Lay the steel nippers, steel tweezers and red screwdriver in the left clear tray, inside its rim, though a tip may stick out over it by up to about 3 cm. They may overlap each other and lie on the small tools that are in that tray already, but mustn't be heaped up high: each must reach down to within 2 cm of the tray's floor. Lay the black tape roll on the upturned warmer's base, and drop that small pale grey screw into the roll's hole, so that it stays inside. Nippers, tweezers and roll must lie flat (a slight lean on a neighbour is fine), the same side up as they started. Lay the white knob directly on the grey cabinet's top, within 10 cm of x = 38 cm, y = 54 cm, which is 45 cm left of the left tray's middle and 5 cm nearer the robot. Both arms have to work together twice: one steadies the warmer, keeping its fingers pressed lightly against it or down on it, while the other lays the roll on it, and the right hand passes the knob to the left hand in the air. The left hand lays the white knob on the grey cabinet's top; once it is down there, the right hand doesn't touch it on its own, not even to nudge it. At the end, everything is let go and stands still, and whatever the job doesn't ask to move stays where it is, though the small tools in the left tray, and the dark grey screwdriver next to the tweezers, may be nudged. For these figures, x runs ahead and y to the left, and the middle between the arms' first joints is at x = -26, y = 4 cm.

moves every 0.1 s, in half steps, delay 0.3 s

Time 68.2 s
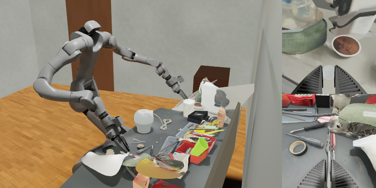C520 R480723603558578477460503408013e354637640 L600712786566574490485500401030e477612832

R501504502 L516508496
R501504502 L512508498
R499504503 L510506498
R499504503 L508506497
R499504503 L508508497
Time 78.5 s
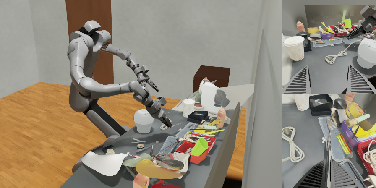C520 R551710660553578534565488425009e423632622 L521680744550556434422495438097e421595852

R575500553500480494492 L461510442496518495505
R541508536500492496492 L464508443497518492508
R525532523 L440518420495524491507e540538487
R517536522 L448514423495522493508e538540486
R513526517 L471506445497516492505
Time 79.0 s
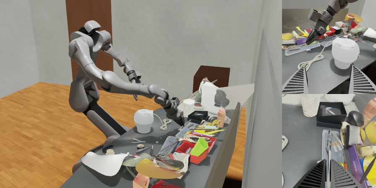C520 R573715674546577544581483444009e449629638 L503685722537550421410496456110e430600851

R509510507 L488504473500510494500
R506500504 L502500493
R506494504
R505494502
R505494502
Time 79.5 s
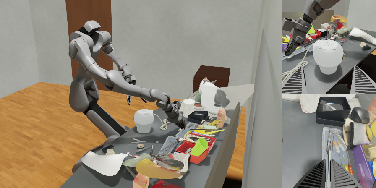C520 R575723677546577544582483445009e453629646 L493688709527546416405499469118e437606848

R505494502
R505494502
R503496501
hold
hold
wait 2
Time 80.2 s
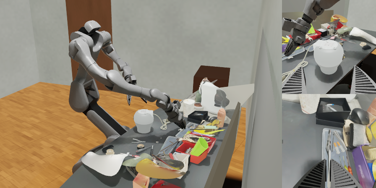C520 R576722678546577544582482445009e453629646 L494688709527546416405500469118e437606848

R502500499500500500514
R500500500500500500510
R500498500500500500508
hold
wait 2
R495478491502510499500
